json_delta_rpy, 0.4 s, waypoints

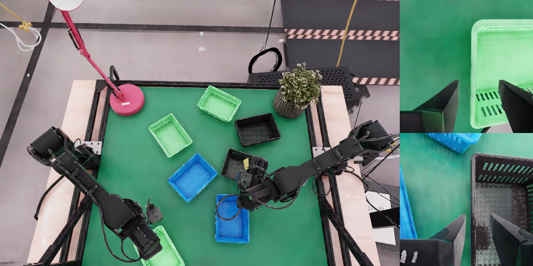R -70 -127 69, 31 43 -84, 93 -31 18, 23. L -261 196 70, -19 -13 -97, -79 -57 23, 35. Camera -276 19 1004, 38 1 -92, 2 -100 0

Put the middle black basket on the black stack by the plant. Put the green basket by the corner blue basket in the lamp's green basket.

{"right": {"position": {"x": 1.8, "y": 0.8, "z": -16.3}, "rotation": {"roll": -0.3, "pitch": 0.0, "yaw": 0.0}, "grip": 0.00}, "left": {"position": {"x": -0.9, "y": 0.2, "z": -16.3}, "rotation": {"roll": 0.0, "pitch": 0.0, "yaw": -0.1}, "grip": 0.00}}
